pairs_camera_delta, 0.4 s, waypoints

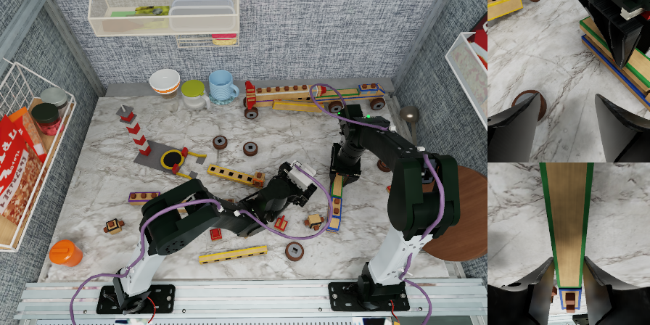R 292 55 916, 4 43 90, 97 20 -13, 32. L 178 47 896, 66 -55 51, 73 64 -26, 61. Camera 859, -2 -54 -84

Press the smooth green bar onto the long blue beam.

R: position x=+0 y=+7 z=+6 rotation rx=-1.3 ry=+0.1 rz=+0.0 grip=-32 | L: position x=+0 y=+0 z=+0 grip=+1
